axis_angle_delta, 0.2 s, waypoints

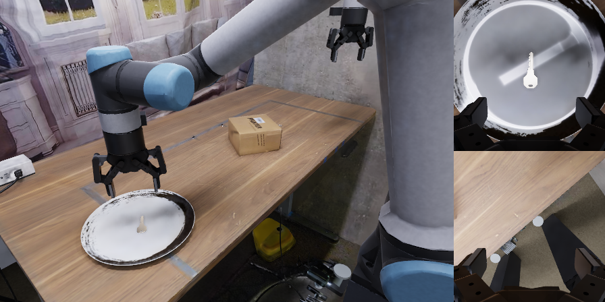R 332 -253 309, -2 -1 -100, -67 -74 2, 85. L 506 493 113, -2 0 -100, -59 -80 1, 85. Camera 14 772 495, 56 -68 -47, -78 -63 0

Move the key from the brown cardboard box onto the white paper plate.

right position: 0.0 0.0 0.0
left position: 0.2 -0.1 0.6; rotation: 0.34 -0.94 0.00 0.5; gripper: 8.5
